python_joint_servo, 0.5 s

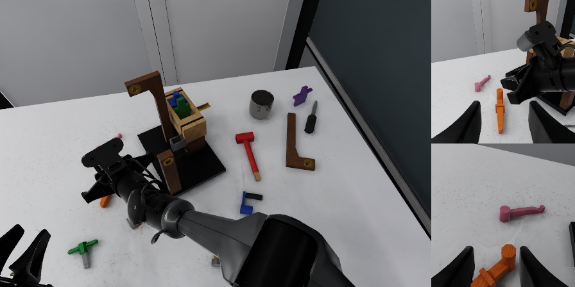R joints 50 129 -90 58 -15 -43, 437 139 110, 74 48 -48, 53 -85 -2, 33. L joints -13 42 -9 16 -16 -23, 249 220 220, 93 -31 -20, -32 -95 0, 40. Camera 81 -54 646, 57 -9 -81, -16 -99 0
right.servo_j([0.870, 2.253, -1.563, 1.015, -0.263, -0.755])
right.gripper.move(0.033)
left.servo_j([-0.235, 0.729, -0.150, 0.278, -0.286, -0.409])
left.gripper.move(0.040)

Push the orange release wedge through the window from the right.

right.servo_j([0.882, 2.335, -1.617, 1.124, -0.314, -0.834])
right.gripper.move(0.035)
left.gripper.move(0.039)
